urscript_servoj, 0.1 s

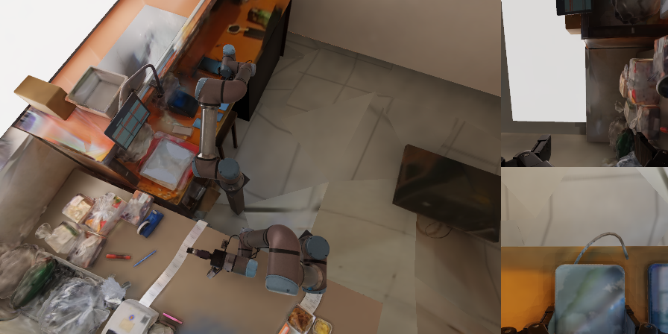R joints -56 -40 71 -121 -92 -73, -557 -838 12, -1 2 -100, 95 30 -1, 71. L joints 36 -62 129 -252 -98 -90, 432 -131 347, 47 -88 9, 4 -8 -100, 88. Camera 296 129 1608, -26 -24 -93, -68 73 0
servoj([-0.9723, -0.6992, 1.2410, -2.1054, -1.6042, -1.2665]) # right
rq_move(47) # right
servoj([0.6222, -1.0862, 2.2518, -4.3939, -1.7105, -1.5702]) # left
rq_move(0) # left

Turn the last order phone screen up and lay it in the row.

servoj([-0.9708, -0.6963, 1.2472, -2.1137, -1.6048, -1.2670]) # right
rq_move(0) # right
